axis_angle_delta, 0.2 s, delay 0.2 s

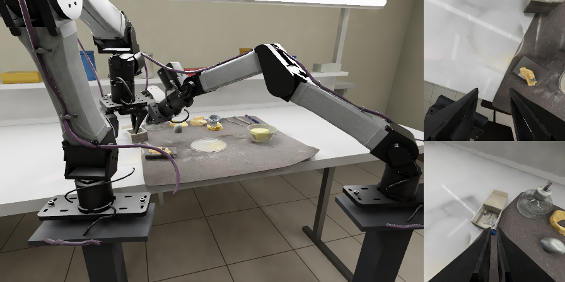R 414 267 75, 48 67 -57, 80 -60 -3, 9. L 226 301 105, 12 9 -99, 57 -82 0, 49. Camera -441 113 337, 93 -6 -37, -7 -100 0

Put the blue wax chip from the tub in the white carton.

right position: 0.7 3.7 -1.1; rotation: 0.66 -0.70 0.27 8.0; gripper: 0.3
left position: 0.4 0.0 0.3; rotation: -0.14 -0.99 0.09 0.8; gripper: 5.0
